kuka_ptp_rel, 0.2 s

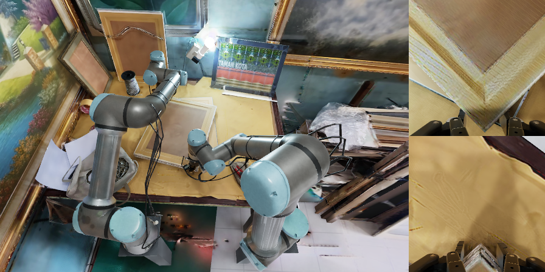R joints 123 -77 127 -141 -90 3, 309 55 19, 2 1 -100, -50 87 0, 49. L joints 78 -36 55 -108 -91 -42, 822 263 25, -2 -1 -100, -50 87 0, 48. Camera -198 49 1053, 57 -3 -82, -2 -100 2

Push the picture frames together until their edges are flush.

R: PTP_REL {A1 0.00, A2 -0.09, A3 -0.01, A4 0.10, A5 0.00, A6 0.01}
R: GRIP(47.1)
L: PTP_REL {A1 -0.03, A2 -0.03, A3 0.05, A4 0.01, A5 0.01, A6 -0.01}
L: GRIP(46.5)
